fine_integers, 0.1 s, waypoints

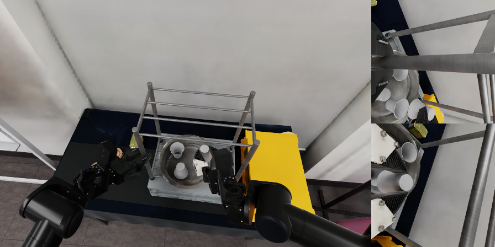R 548 -27 310, 78 27 -57, 36 -93 5, 39. L 493 192 349, 74 -47 -47, -53 -85 0, 18. Camera 152 3 1051, 57 7 -82, 12 -99 0
54784,-2663,30976,-26230,-5257,-13955,3863,49299,19201,34890,23766,-6876,14228,1802

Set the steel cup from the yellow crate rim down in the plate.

57767,-685,30105,-25461,-4044,-15757,0,49301,19218,34966,23769,-6812,14268,0
